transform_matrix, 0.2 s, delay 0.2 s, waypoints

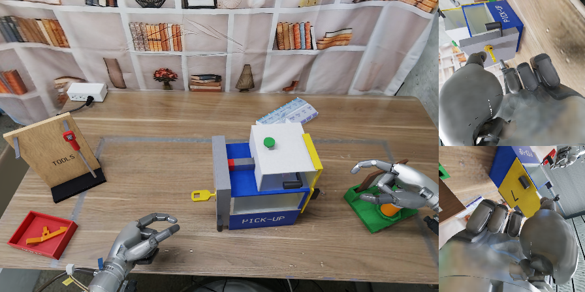R 448 -266 216, -1 93 -37, -100 -1 1, 58, tips -64 -122 239, -60 -192 240, -21 -135 138, -1 -137 134, 13 -143 127. L 373 172 157, 31 -95 -7, 69 27 -68, 31, tips -65 145 218, -64 186 218, -33 154 123, -15 157 118, 1 164 112. Camera 107 65 789, 63 0 -78, 0 -100 0
right matrix: -0.005 -1.000 -0.012 0.448 -0.370 -0.010 0.929 -0.266 -0.929 0.009 -0.370 0.216; gripper: 0.058; thumb: -0.064 -0.122 0.239; index: -0.060 -0.192 0.240; middle: -0.021 -0.135 0.138; ring: -0.001 -0.137 0.134; little: 0.013 -0.143 0.127
left matrix: -0.661 0.686 0.305 0.373 -0.160 0.269 -0.950 0.172 -0.734 -0.676 -0.068 0.157; gripper: 0.031; thumb: -0.065 0.145 0.218; index: -0.064 0.186 0.218; middle: -0.033 0.154 0.123; ring: -0.015 0.157 0.118; little: 0.001 0.164 0.112

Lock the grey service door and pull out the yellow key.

right matrix: -0.005 -1.000 -0.007 0.447 -0.363 -0.004 0.932 -0.267 -0.932 0.007 -0.363 0.215; gripper: 0.060; thumb: -0.064 -0.123 0.239; index: -0.060 -0.191 0.240
left matrix: -0.885 0.387 0.260 0.403 -0.241 0.097 -0.966 0.167 -0.399 -0.917 0.008 0.172; gripper: 0.033; thumb: -0.064 0.146 0.218; index: -0.064 0.185 0.218
